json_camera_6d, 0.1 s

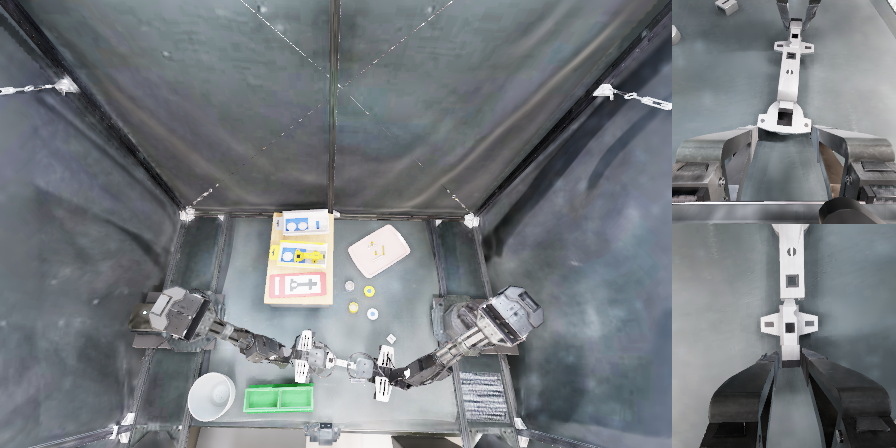R 105 478 996, -48 30 83, 20 -88 43, 14. L -33 456 1020, 70 38 60, -11 89 -44, 48. Camera 1135, 3 -44 -90
{"right": {"position": [0.105, 0.478, 0.996], "rotation": [-0.856, -0.368, -0.363, 0.196, -0.881, 0.431], "gripper": 0.014}, "left": {"position": [-0.033, 0.456, 1.020], "rotation": [0.706, -0.241, -0.666, -0.111, 0.891, -0.440], "gripper": 0.048}}

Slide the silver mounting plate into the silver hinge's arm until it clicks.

{"right": {"position": [0.098, 0.476, 0.999], "rotation": [-0.850, -0.373, -0.372, 0.206, -0.885, 0.417], "gripper": 0.000}, "left": {"position": [-0.033, 0.456, 1.020], "rotation": [0.705, -0.242, -0.667, -0.111, 0.891, -0.440], "gripper": 0.005}}
